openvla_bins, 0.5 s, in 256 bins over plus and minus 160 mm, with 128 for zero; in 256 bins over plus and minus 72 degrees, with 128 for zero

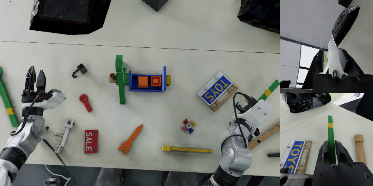R 351 42 803, 61 -46 64, 70 69 -17, 16. L -293 -62 760, -3 -97 26, 32 24 92, 32. Camera 834, 0 -24 -97

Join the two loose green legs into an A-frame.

128 128 128 128 128 128 0 65 146 146 125 156 83 106
